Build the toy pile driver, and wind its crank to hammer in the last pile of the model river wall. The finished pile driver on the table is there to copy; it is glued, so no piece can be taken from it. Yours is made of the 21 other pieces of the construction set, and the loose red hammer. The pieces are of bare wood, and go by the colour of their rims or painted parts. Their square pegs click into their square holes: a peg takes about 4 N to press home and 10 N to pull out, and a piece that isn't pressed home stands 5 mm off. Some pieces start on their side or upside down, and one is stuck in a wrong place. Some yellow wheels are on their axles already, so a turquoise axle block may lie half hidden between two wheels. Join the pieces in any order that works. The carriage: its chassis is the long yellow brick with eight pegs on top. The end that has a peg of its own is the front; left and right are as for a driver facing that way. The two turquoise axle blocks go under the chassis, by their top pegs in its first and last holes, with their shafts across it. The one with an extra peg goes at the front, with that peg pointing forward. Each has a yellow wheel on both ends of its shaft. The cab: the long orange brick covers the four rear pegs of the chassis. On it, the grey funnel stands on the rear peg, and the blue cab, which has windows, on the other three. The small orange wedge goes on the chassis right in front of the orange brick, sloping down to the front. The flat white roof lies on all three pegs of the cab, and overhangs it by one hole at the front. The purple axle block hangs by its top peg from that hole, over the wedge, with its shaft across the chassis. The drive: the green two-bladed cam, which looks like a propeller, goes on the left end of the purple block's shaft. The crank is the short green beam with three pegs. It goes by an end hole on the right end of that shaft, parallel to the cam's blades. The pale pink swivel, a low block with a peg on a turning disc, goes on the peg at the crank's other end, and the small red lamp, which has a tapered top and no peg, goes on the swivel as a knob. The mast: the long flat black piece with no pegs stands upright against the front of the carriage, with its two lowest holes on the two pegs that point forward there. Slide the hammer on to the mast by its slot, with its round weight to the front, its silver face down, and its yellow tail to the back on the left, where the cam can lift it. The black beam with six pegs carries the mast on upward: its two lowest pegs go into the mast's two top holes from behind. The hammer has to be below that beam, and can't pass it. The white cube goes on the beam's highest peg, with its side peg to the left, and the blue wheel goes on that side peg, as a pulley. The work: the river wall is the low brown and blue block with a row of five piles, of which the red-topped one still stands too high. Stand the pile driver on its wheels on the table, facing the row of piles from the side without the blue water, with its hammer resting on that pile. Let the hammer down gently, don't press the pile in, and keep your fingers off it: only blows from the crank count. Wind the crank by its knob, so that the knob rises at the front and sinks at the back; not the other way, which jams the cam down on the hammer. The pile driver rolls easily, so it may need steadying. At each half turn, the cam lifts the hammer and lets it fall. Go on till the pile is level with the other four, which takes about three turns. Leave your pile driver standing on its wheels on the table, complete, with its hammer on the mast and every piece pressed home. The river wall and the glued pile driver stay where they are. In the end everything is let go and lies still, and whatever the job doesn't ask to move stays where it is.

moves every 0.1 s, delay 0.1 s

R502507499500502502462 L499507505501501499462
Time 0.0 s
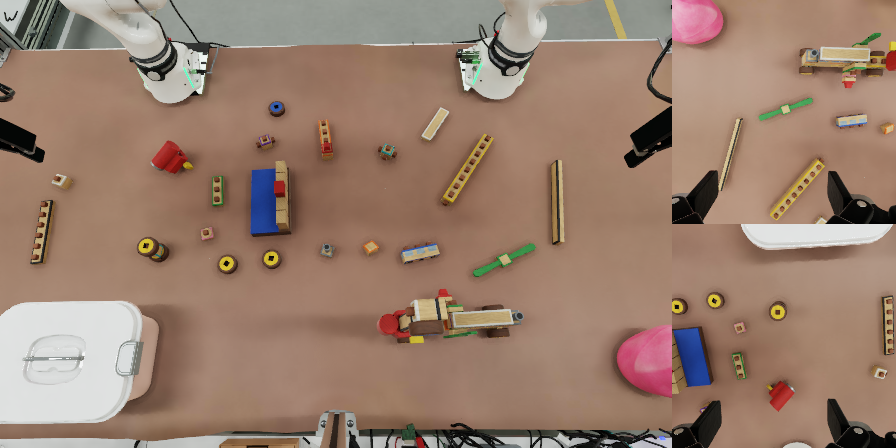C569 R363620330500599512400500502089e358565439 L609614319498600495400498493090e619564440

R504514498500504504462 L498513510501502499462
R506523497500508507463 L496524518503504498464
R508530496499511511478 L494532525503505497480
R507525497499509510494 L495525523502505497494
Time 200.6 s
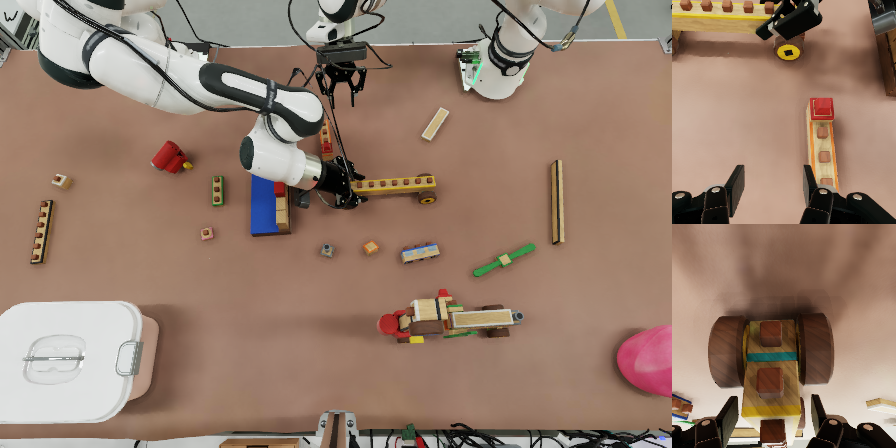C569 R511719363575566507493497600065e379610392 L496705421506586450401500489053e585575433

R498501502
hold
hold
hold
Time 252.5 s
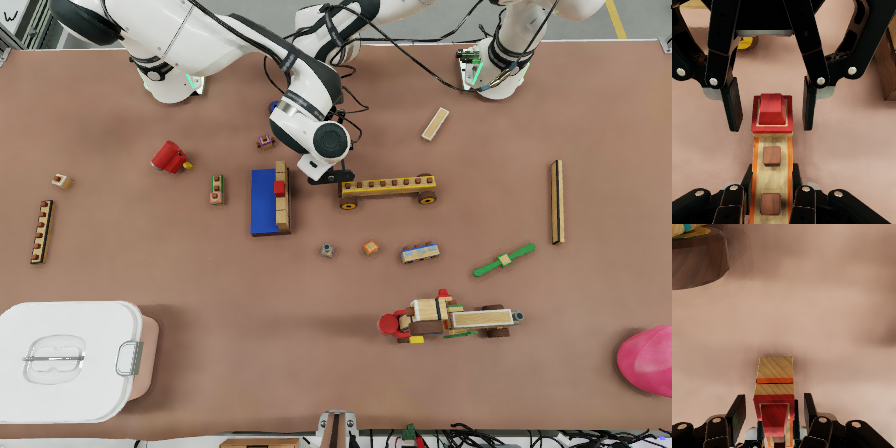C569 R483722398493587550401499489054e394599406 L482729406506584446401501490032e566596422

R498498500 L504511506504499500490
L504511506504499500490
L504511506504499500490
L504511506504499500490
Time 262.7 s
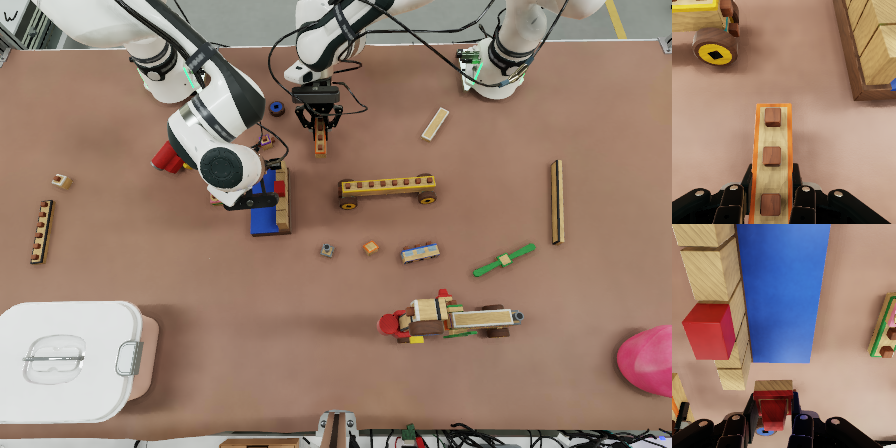C569 R437703372495586551401500490031e371580413 L479720405500588453400501502032e573589421

R450492496 L521468494499509498490
R457492499 L520471494498507498490
R455493498 L521471493498507499490
R454494497 L522472493498508499490
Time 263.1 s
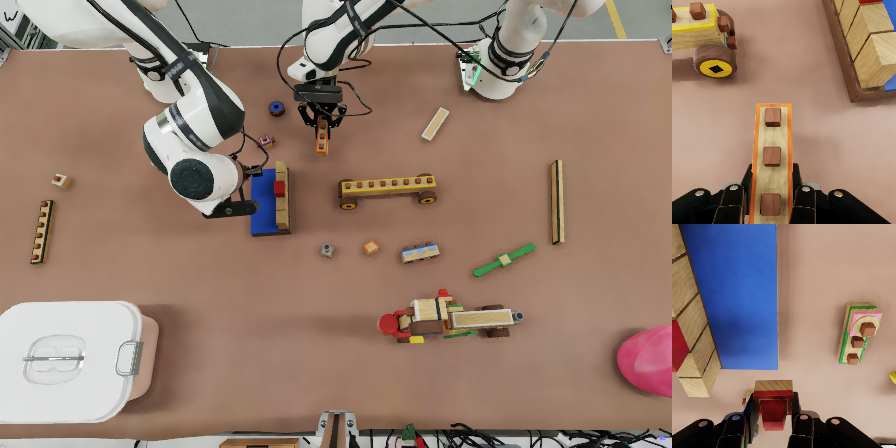C569 R427703369495586551400501490031e368579413 L481717404497589455400501510032e578585421

R449496495 L524471493499509499490
R456496497 L523474493498507498490
R454500497 L526472491498507498490
R453504496502499503490 L527471490497509498490
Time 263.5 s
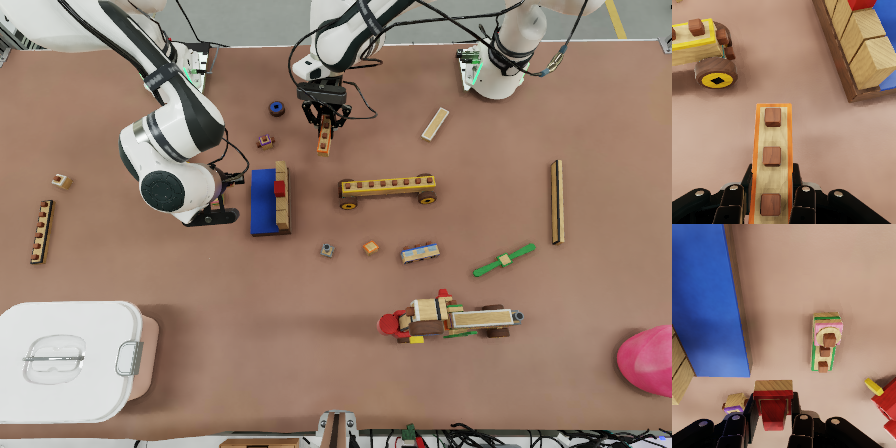C569 R416704364497586552400502491031e365578413 L484713402493590458402501518032e583582422

R458504498502499503490 L526473492497508498490
R465511500502499502490e496500499 L530472489497510498490
R472518501e497504495 L532471487497511498490
R481524504 L535470485498513498490
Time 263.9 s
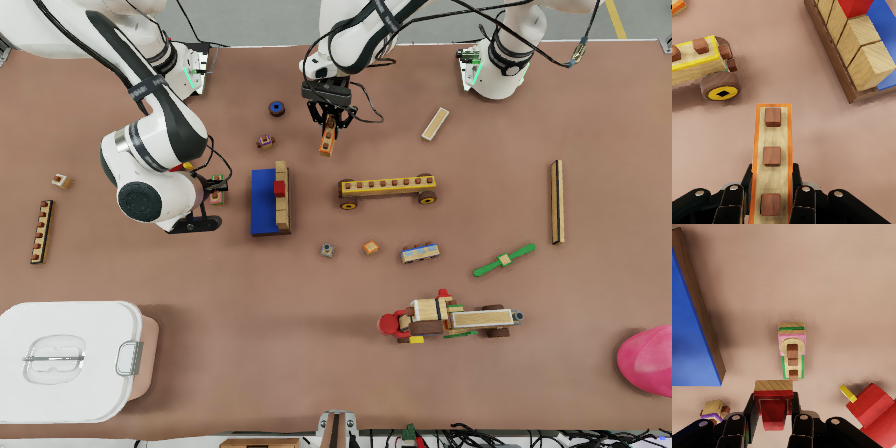C569 R406706362497585552400501492031e363579413 L487710400489591461404500528032e588578424

R489527505 L538469483497513498490
R494521506 L540471482497514498490
R495512505 L542472483496514498490
R495504504 L542475484495513497490
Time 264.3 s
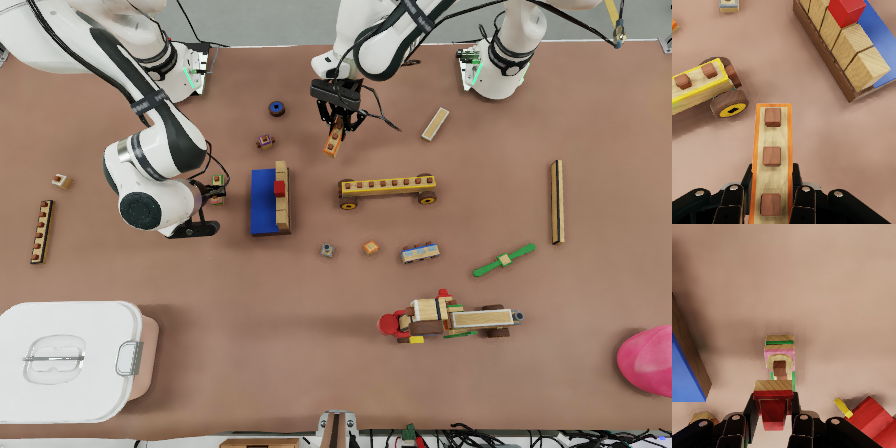C569 R404713362497585553400501492031e362581410 L492704395482592466409497542032e596572428

R494500503 L542477484495513497490
R494498503 L542479485495513497490
R494498503 L542480485495513497490
R494498503 L543482484494513497490
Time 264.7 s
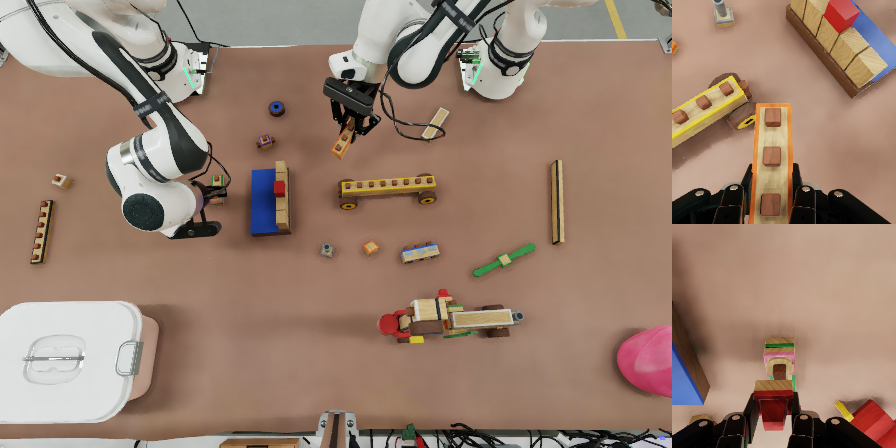C569 R404714362496585553400501491031e362582409 L499699390475592471417495555032e602568434

R495498503 L544484483493513497490
R496498504 L542487485493512496490
R497498504 L539489487493510496490
R498497503 L536490490493509496490
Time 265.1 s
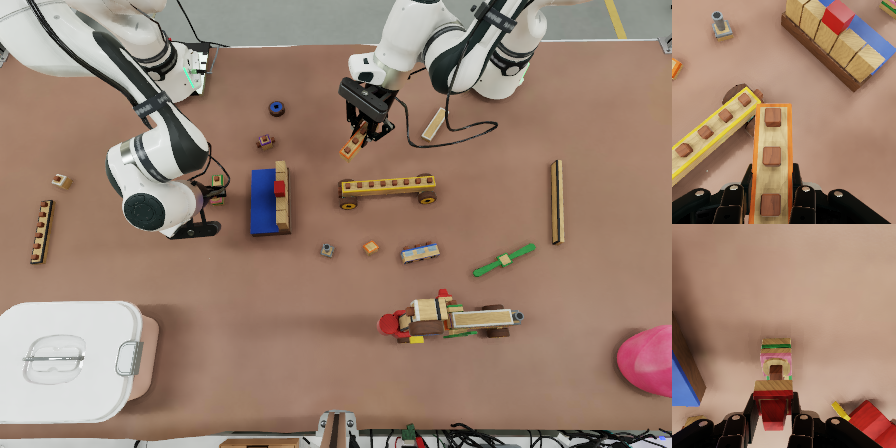C569 R403715362495585553400500490031e362581409 L507695384469592475427494568032e605565443

R498497502 L533490491494508496490
R498497502 L530491493494508497490
R499497501 L527490495495508497490
R499498501 L527490495495508498490
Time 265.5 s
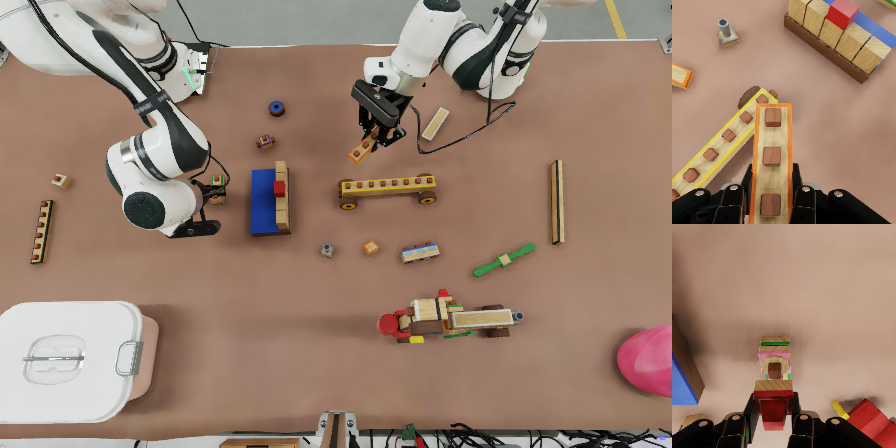C569 R403714363495585553401500490031e363581410 L513694380467591476433495574032e605564448

L527490495496509498490
L528490494496510498490
L529489495497511499490
L531489494497514499490
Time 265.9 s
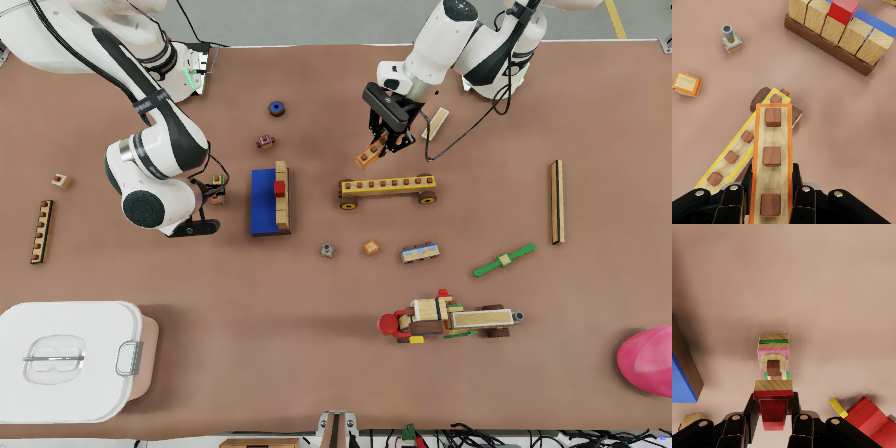C569 R402714363494585553401500490031e363581410 L519693375464591477441497580032e606563450

L533489494498516500490
L536490492498520501490
L536490490499523503490
L533493489499526505490
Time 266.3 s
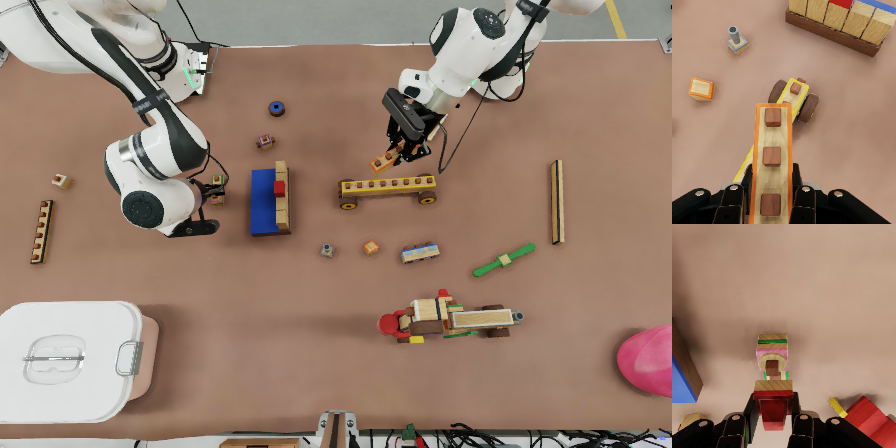C569 R402714363494585553400499490031e362581410 L528694370462590479453500588032e607563450

L529495489499527507490
L516494496499520507490
L509499499499518507490
L504503502499518507490
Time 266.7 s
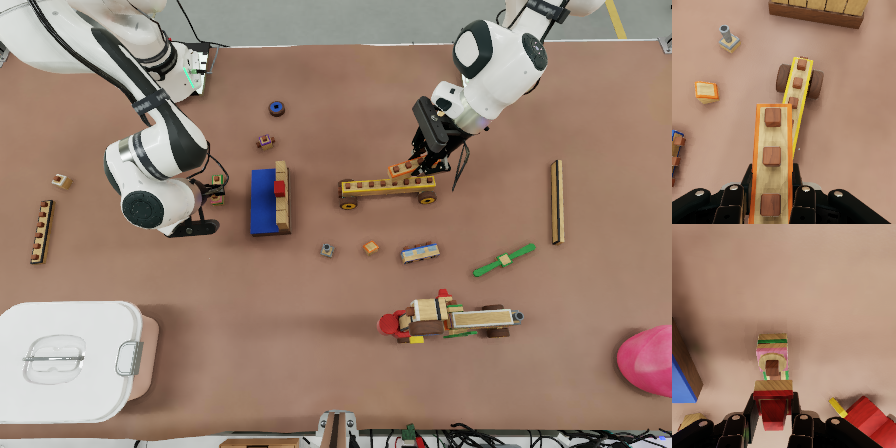C569 R402714363494585553400499490031e362581410 L539695364455588487475501597032e610563448

L500505503500515506490
L499509501501513506490
L496510501501511505490
L494510502501510505490
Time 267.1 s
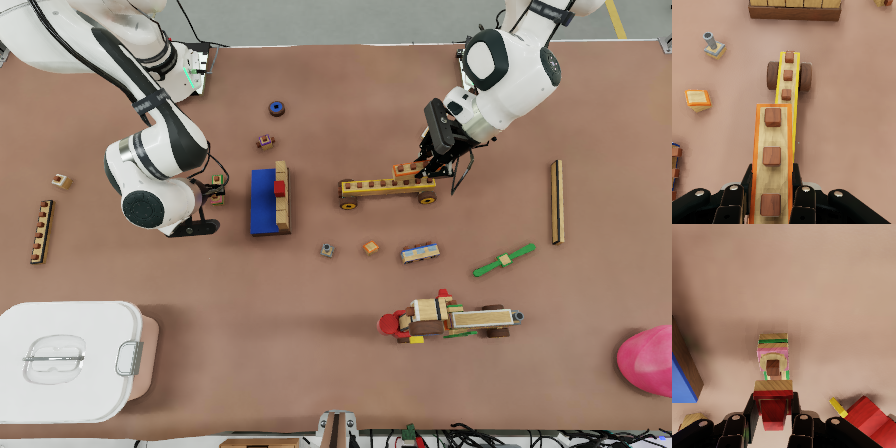C569 R402714363494585553400500490031e362581410 L542698364450586492490503599032e610563446

L493509503501507505490
L492508503502504504490
L492507504502502504490
L492506504502502503490
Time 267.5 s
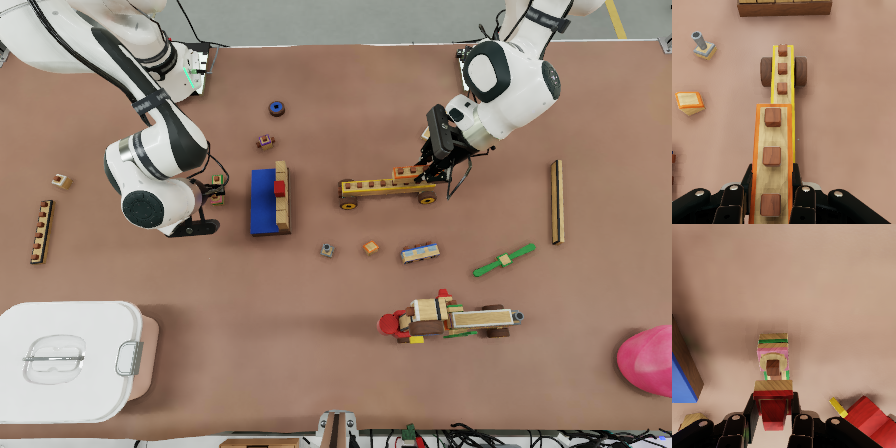C569 R402714363495585553400500490031e362581410 L542702363448585494494503600032e609564442

L492505504502502503490
L493502503502501503490
L493499503502501503490
L493497503501501503490
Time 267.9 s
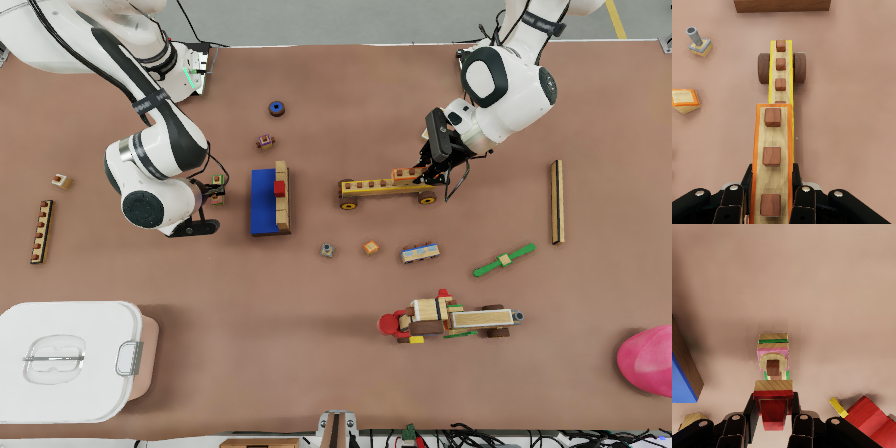C569 R402714363495585553400500490031e362581410 L542704364448585495495503600032e608565440

L493496503501501503490
L493496503501501503490
L493496503501501503490
L494496504501501503490
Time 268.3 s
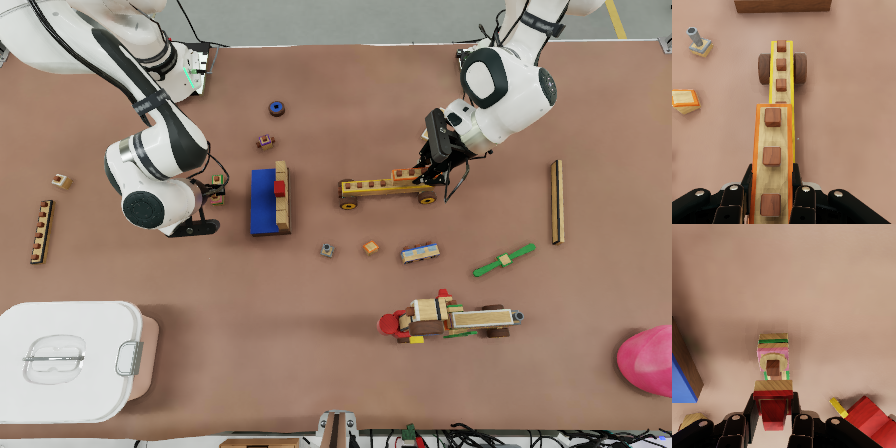C569 R402714363495585553400500490031e362581410 L542704363448585495495503600032e607565440

L495497503
L497498503
L499498502
hold
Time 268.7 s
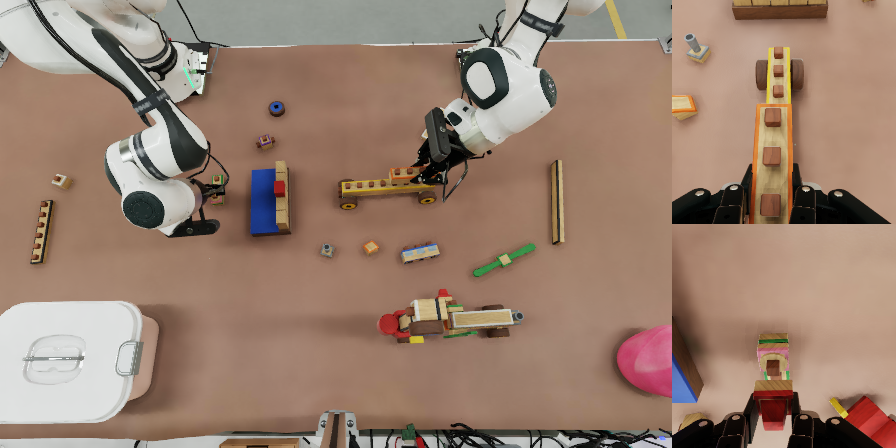C569 R402714363495585553400500490031e362581410 L540704364446584496496502600032e607565440

hold
hold
R502502499500502500490
R502503499500503500490
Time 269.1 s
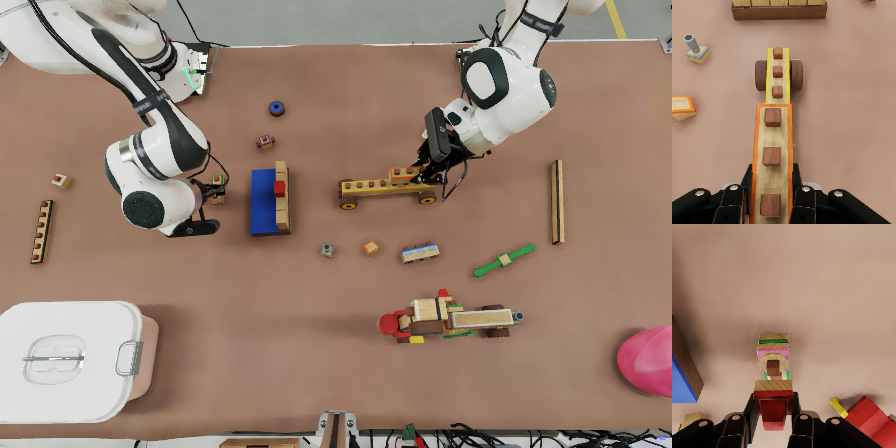C569 R402714363495585553400500490031e362581410 L540704364446584496496502600032e607565440

R503505499500505499490
R503506499500506499490
R504509499499505498490
R505511499499504498490
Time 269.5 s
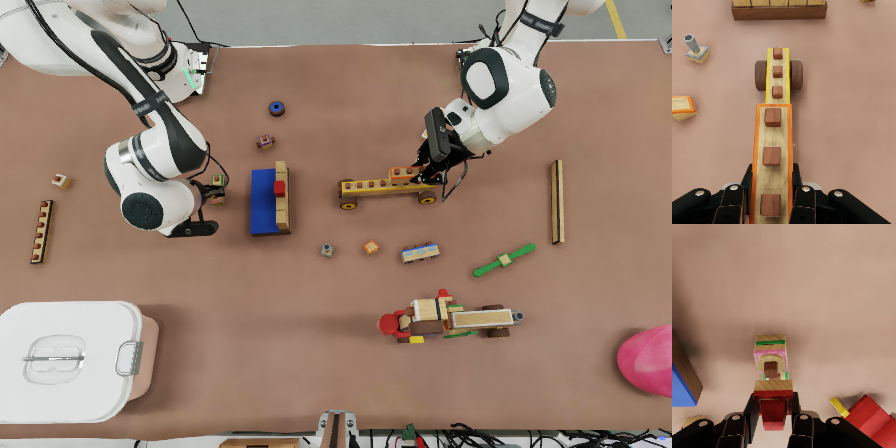C569 R402715363495584553400498494031e362581409 L540704364446584496496502600032e607565440

R506510500499503498490
R506508501
R505506501
R504505500
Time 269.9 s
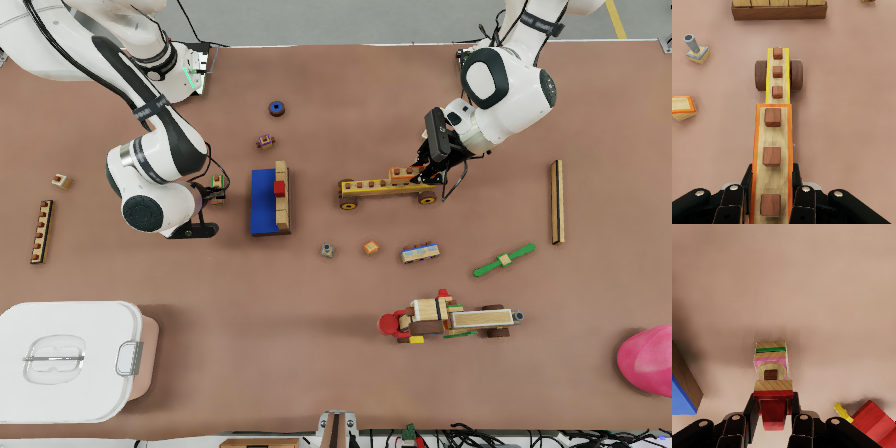C569 R402717362496584553400499495031e362582408 L540704364446584496496502600032e607565440

R504504500
R504504500
R504503500
R504503500
R504503500
R504503500
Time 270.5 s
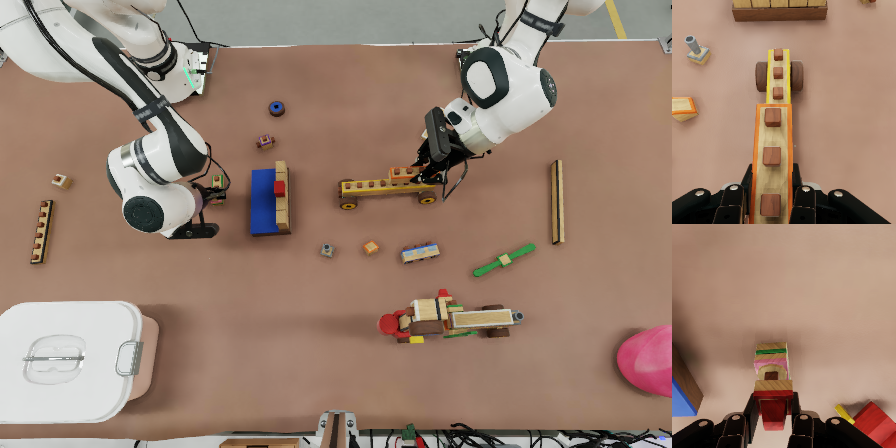C569 R402717362497585553400499495031e362583408 L540703364445584496496502600032e608565440

R503503501
R502503502
R500502502
R499502502
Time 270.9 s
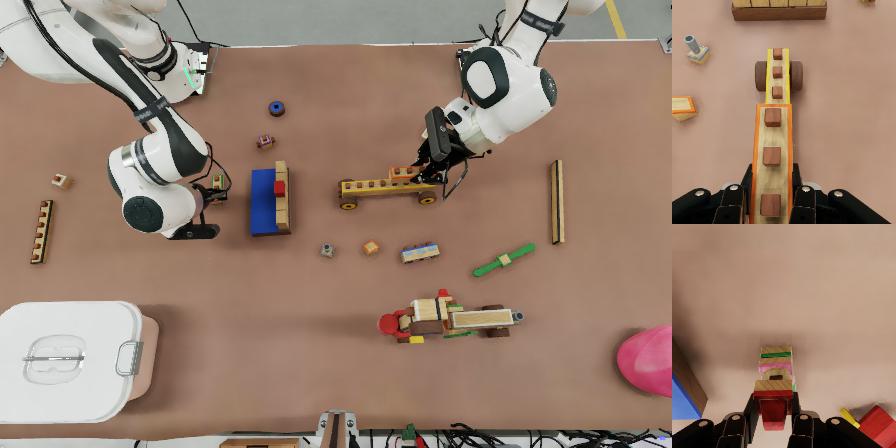C569 R403718362498585553400500496031e362583408 L540703364446584496496502600032e608565440

hold
hold
R500501500
hold
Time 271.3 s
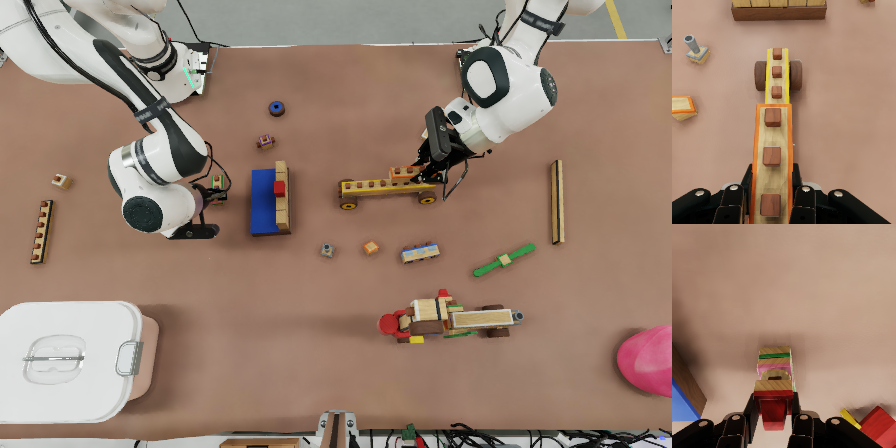C569 R403719362499585553400500497031e362583408 L541703364446584496496502600032e608565440

R500501500
R500502500
R500503500
R500503500
R500504500
R500504500
R500504500
R500504500
R500504500
R500504500
R500504500
R500504500
R500504500
R500504500
R500504500
R500504500
R500504500
R500504500
R500501500
R500499500
R500494500
R500490500
R500487500
R499483500
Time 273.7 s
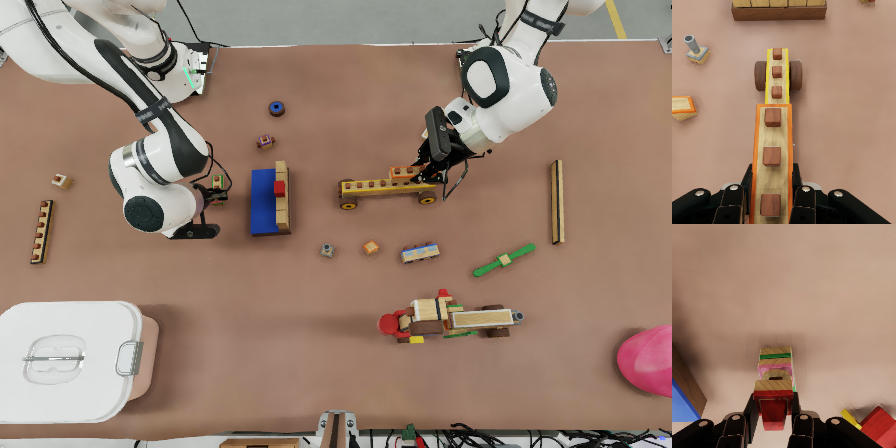C569 R403719363498585553400500497031e362583408 L540703364446584496496502600032e608565440

R499483500
R498485501
R498487502
R497488503
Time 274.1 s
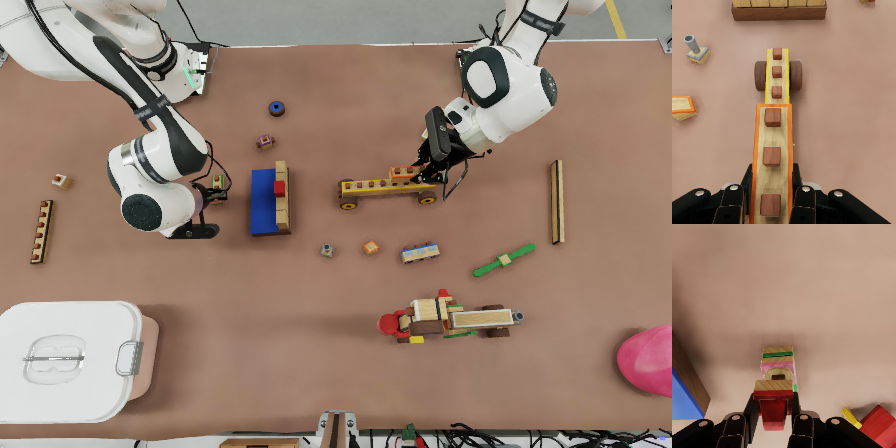C569 R404717362499585552400500497031e362582409 L540703364446584496496502600032e608565440

R497489503
R497489503
R498490503
R498492502
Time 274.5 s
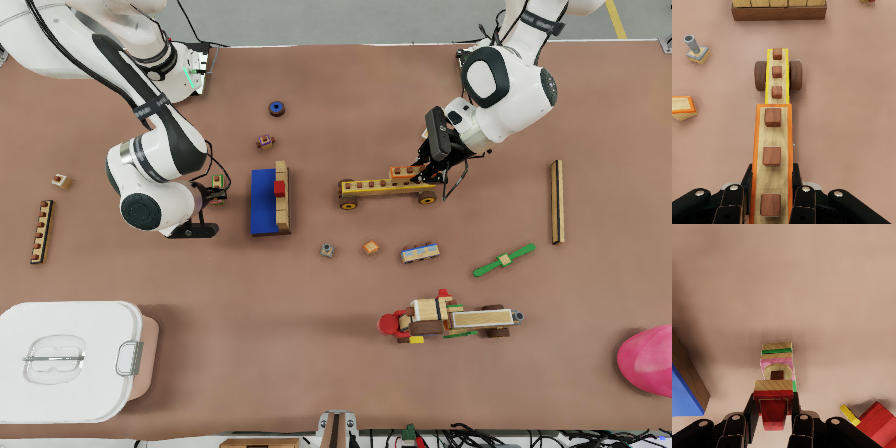C569 R403716362498585552400500497031e362582409 L540703364446584496496502600032e608565440

R499496501
hold
hold
R500502501
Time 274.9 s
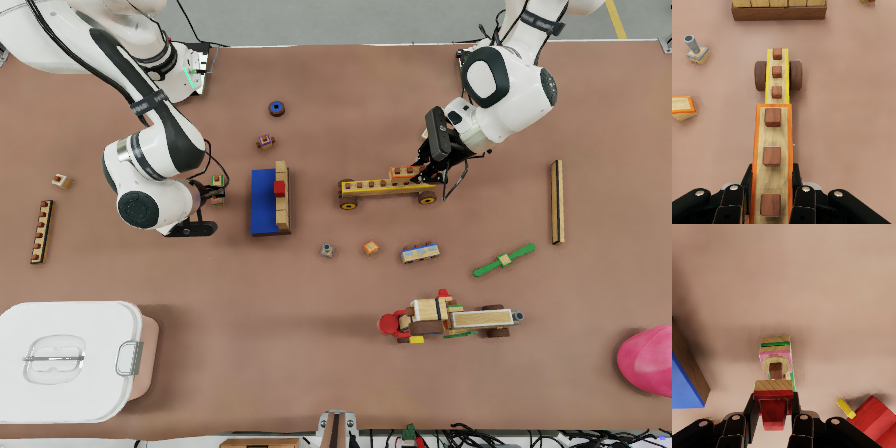C569 R403714362498585553400500496031e362581410 L540703364446584496496502600032e608565440

R500502501
hold
hold
hold
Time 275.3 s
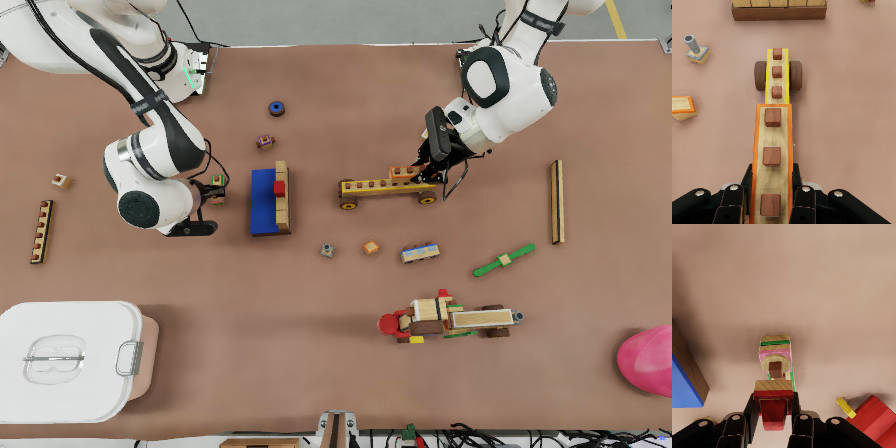C569 R403714363498585553400500496031e362581410 L540703364446584496496502600032e608565440

hold
R501501499
R501501499
R501501499
R501503499500499499490
R501505500
R500507500501498499490
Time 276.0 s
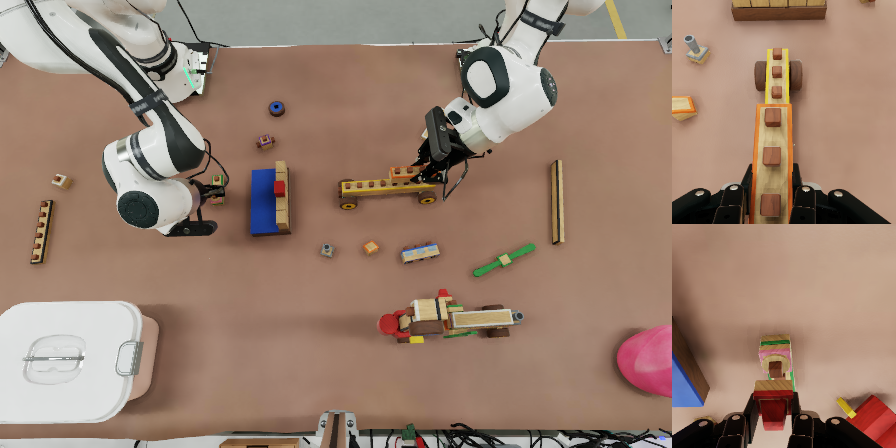C569 R403714363498585553400500496031e362581410 L540703364446584496496502600032e608565440

R500509500
R501511499
R501511498
R500510496
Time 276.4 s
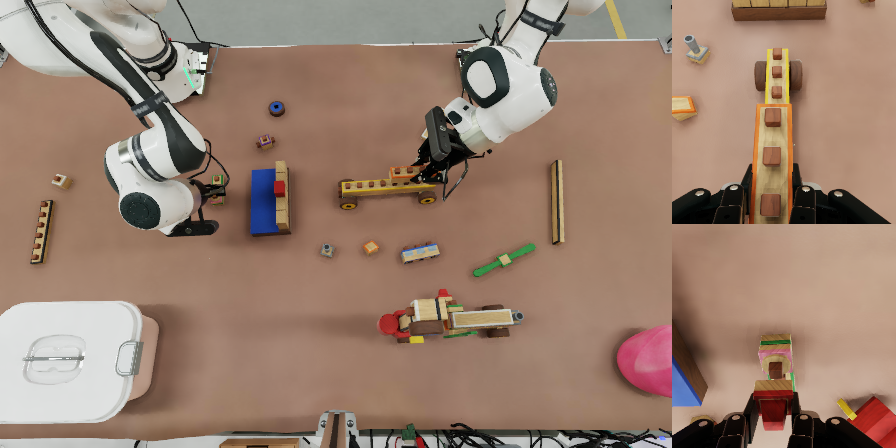C569 R403716364498584554400501495031e362581409 L540703364446584496496502600032e608565440

R500509495
R500507495
R499506495
R499505494
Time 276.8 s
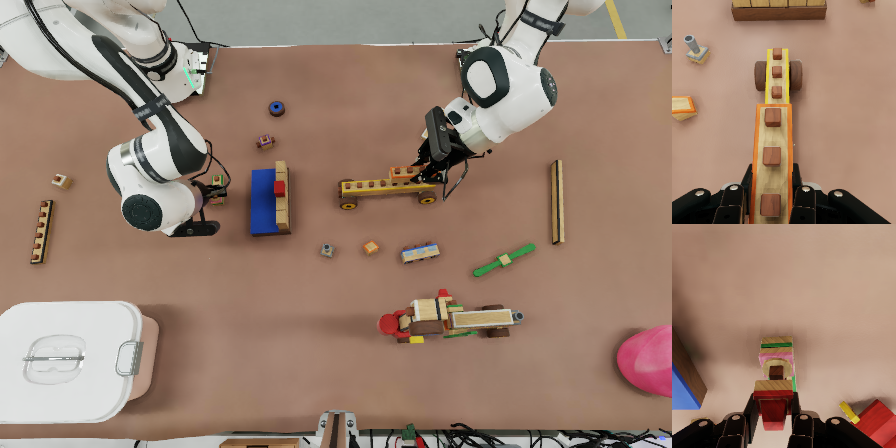C569 R403717364499584554400502495031e362582409 L540703364446584496496502600032e608565440

R499505494
R499505494
R499506494
R499505495
R498504496
